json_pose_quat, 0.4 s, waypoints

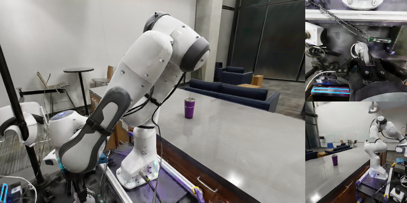R -24 318 88, 0 0 -100, -100 -2 0, 35. Camera -525 341 618, 75 -56 -34, -60 -80 -2
{"arm": {"position": [-0.024, 0.318, 0.088], "rotation": [0.000, -0.715, 0.699, 0.001], "gripper": 0.035}}

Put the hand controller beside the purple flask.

{"arm": {"position": [-0.023, 0.317, 0.108], "rotation": [0.001, -0.714, 0.700, 0.001], "gripper": 0.000}}
